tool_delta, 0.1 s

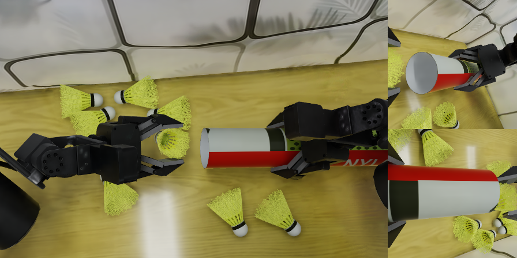R 140 753 209, -59 80 3, -5 -7 100, 66. L -32 716 209, 83 51 25, 2 42 -91, 52. Camera 844, 0 95 31, 100 0 0

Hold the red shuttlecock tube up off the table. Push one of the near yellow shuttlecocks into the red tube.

R510503499501503500459 L503491488500507498497
